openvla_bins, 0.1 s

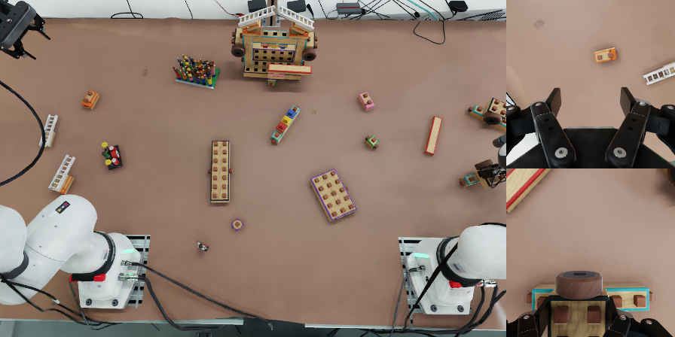R 796 7 1023, 2 17 98, 94 -33 4, 64. L -637 -363 907, 9 19 98, -51 85 -12, 70. Camera 1044, -1 -33 -95

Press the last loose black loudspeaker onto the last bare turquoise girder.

128 128 128 128 128 128 67 128 128 128 128 128 128 202
